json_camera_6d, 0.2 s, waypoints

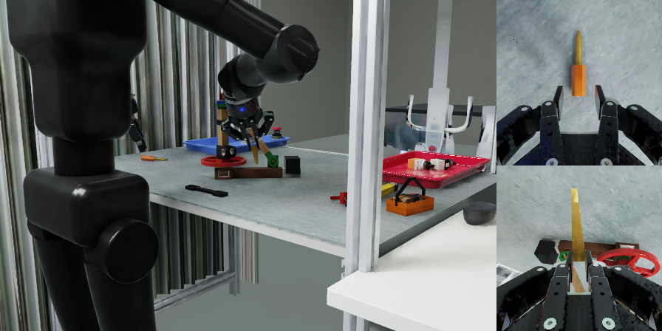R 13 -55 1218, 21 68 71, -98 18 11, 18. L -355 -62 1612, 34 92 21, 11 19 -98, 40. Camera 289, -1 -98 -19
{"right": {"position": [0.013, -0.055, 1.218], "rotation": [0.051, 0.712, -0.700, -0.977, 0.180, 0.112], "gripper": 0.018}, "left": {"position": [-0.355, -0.062, 1.612], "rotation": [0.935, -0.352, 0.036, 0.108, 0.187, -0.976], "gripper": 0.040}}

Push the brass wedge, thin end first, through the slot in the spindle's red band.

{"right": {"position": [0.002, -0.062, 1.203], "rotation": [0.187, 0.758, -0.625, -0.963, 0.268, 0.038], "gripper": 0.004}, "left": {"position": [-0.355, -0.062, 1.612], "rotation": [0.935, -0.352, 0.035, 0.107, 0.188, -0.976], "gripper": 0.040}}
